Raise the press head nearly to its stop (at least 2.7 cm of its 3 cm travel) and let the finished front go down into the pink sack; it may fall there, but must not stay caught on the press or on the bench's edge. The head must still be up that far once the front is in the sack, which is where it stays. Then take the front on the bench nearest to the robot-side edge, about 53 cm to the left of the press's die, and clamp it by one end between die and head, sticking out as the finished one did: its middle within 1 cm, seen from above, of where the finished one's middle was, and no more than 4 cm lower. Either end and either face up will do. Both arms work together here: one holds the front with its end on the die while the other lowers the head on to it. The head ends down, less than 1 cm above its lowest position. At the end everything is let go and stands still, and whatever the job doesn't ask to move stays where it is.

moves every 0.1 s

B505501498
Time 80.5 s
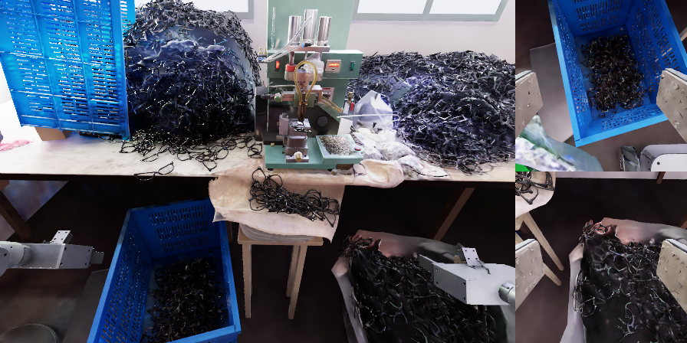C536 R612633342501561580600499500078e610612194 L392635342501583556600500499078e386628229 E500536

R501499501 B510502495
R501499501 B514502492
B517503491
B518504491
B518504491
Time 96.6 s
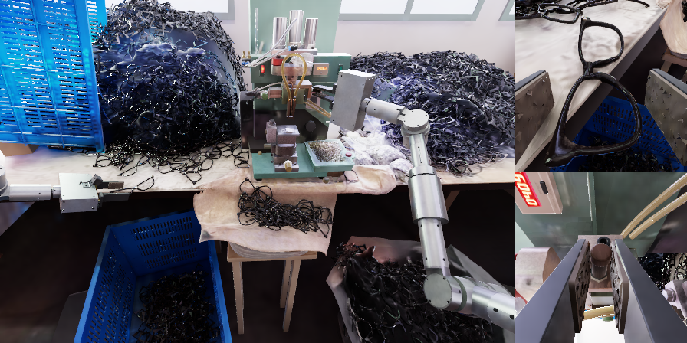C535 R546558447440502580500600498013e586606309 L390632410573542553559500419062e338601279 E500536

L500500500500500500491
L500500500500500500491
L500500500500500500491
L500500500500500500491
L500500500500500500491
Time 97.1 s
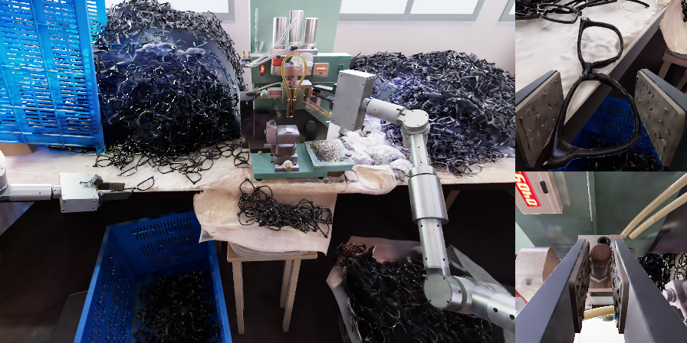C535 R546558447440502580500600498013e586606309 L391632410574542553559500419047e338601279 E500536

L500500500500500500491
L500500500500500500491
L500500500500500500495
L500500500500500500495
L500500500500500500495
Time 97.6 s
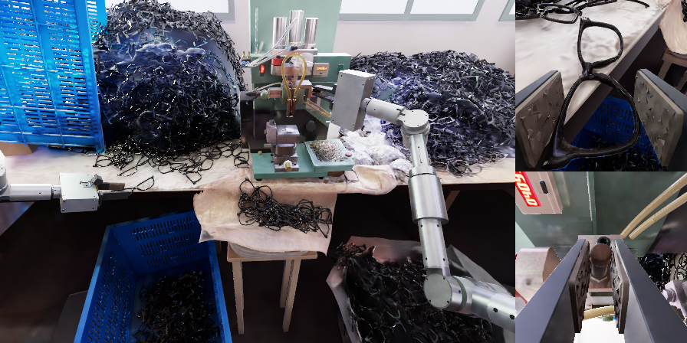C535 R546558447440502580500600498013e586606309 L391632410574542553559500419046e338600279 E500536

L500500500500500500506
hold
hold
L503483502
L505466504
L513456506
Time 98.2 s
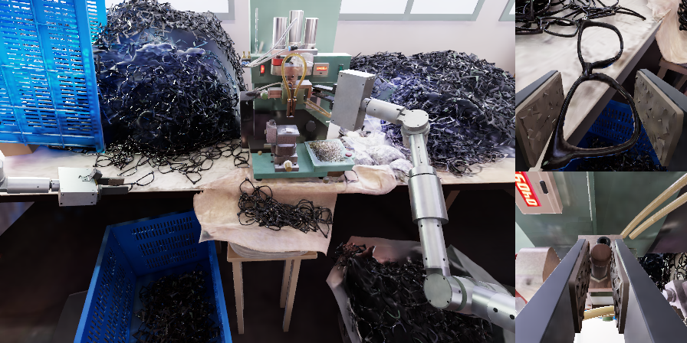C535 R546558447440502580500600498013e586606309 L392624411573543553559499419046e337598280 E500536

L521452507500499501500
L534461504500497502500
L544470502500496503500e501498506
L550476500499496502500e505501510
L552478501499495502500
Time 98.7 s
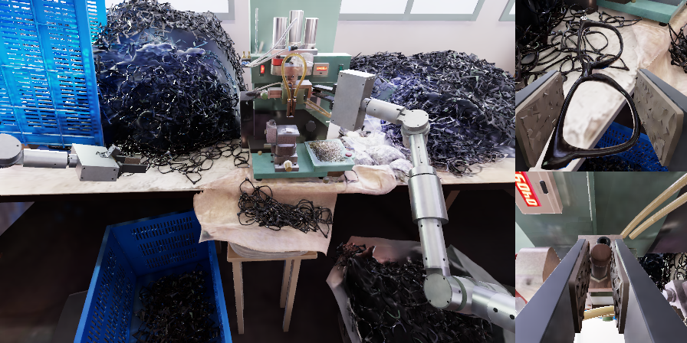C535 R546558447440502580500600498013e586606309 L413607412568546557565498424046e336594285 E500536

L552479500500495503500
L552478500500496503500
L552478500499496503500
L552478500500495503500e525506531
L554479499500495503500e533510533
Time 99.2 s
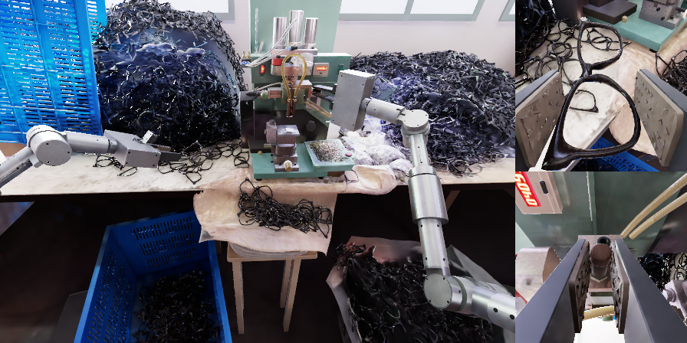C535 R546558447440502580500600498013e586606309 L437597412560550562572499431046e342593296 E500536

L555480499499495502500
L555480498499494502500
L556482497499494503500
L557484496499494503500
L556484496499493503500
